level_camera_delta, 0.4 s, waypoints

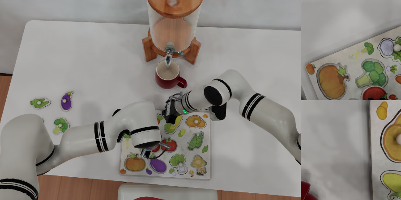R 8 820 193, -39 92 5, -13 0 -99, 0. L -38 786 80, 0 100 0, 42 0 91, 13. Camera 836, -5 96 28, 100 5 0

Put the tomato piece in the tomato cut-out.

R500500500500499499500 L554521502500483500487
